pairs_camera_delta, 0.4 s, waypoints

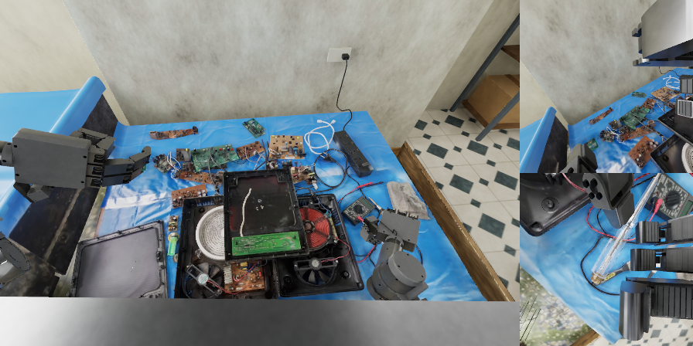R 390 212 793, -4 67 74, -90 30 -32, 10, tips -60 -80 124, -61 -97 122, -34 -106 113, -6 -90 64. L -374 -47 567, -31 -34 88, 94 -21 25, 128, tips -62 48 147, -94 191 126, -73 218 120, -11 105 32. Base. Camera 891, -1 -62 -78

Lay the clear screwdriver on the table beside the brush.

R: position x=+23 y=+24 z=+18 rotation rx=-0.5 ry=+1.5 rz=+2.7 grip=-1 thumb thumb_x=+0 thumb_y=+0 thumb_z=+0 index index_x=+0 index_y=+0 index_z=+0 middle middle_x=+0 middle_y=+1 middle_z=-1 | L: position x=+0 y=+0 z=+0 rotation rx=-0.1 ry=+0.0 rz=+0.0 grip=-1 thumb thumb_x=+0 thumb_y=+0 thumb_z=+0 index index_x=+0 index_y=+1 index_z=+0 middle middle_x=+0 middle_y=+1 middle_z=+0 | base forward=+0 left=+0 turn_left=+0.0
